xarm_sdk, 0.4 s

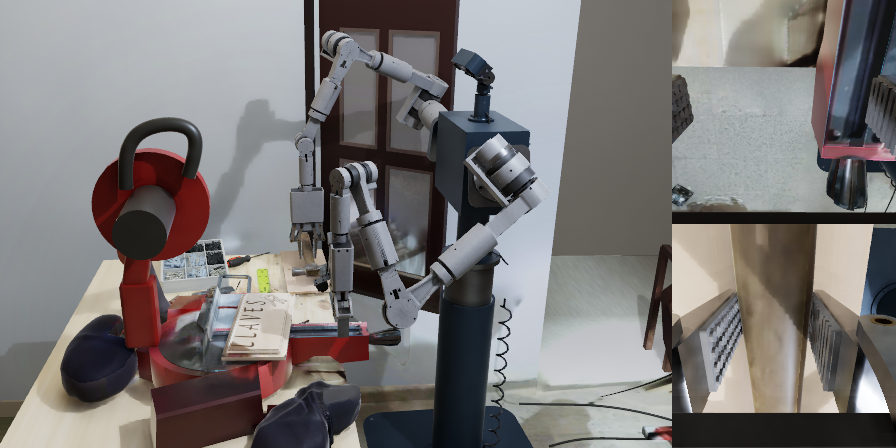R 401 -164 62, 0 -1 -100, -100 -1 0, 33. L 371 431 137, -1 0 -100, 0 -100 0, 81. Camera 520 1711 838, -10 -93 -34, -99 11 0
right.set_servo_cartesian([401.1, -164.2, 61.9, 179.9, -0.3, -89.2])
right.set_gripper_position(353)
left.set_servo_cartesian([370.8, 430.6, 137.2, 179.9, 0.3, -0.1])
left.set_gripper_position(850)

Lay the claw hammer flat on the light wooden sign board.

right.set_servo_cartesian([387.2, -157.6, 43.6, 180.0, -0.5, -88.6])
right.set_gripper_position(0)
left.set_servo_cartesian([370.8, 430.6, 137.2, 179.9, 0.4, -0.1])
